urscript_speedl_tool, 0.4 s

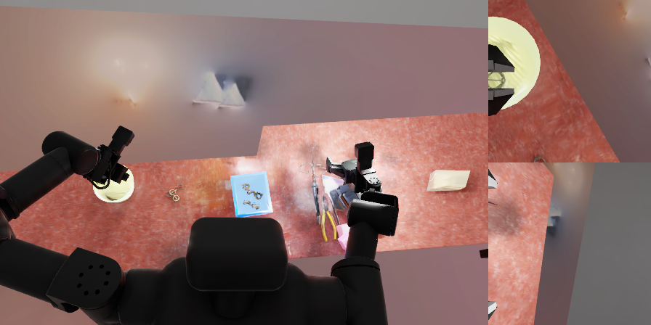R 339 1120 455, -18 57 80, 97 -2 23, 107. L -386 1150 388, 0 99 17, 90 8 -44, 19. Camera 1259, 1 94 35, 100 -1 0

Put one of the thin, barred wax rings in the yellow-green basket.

speedl(in_tool([0.000, 0.000, 0.000, 0.00, 0.00, 0.00]), a=5) # right
rq_move(0) # right
speedl(in_tool([-0.038, -0.064, 0.081, 0.04, 0.13, -0.54]), a=5) # left
rq_move(238) # left
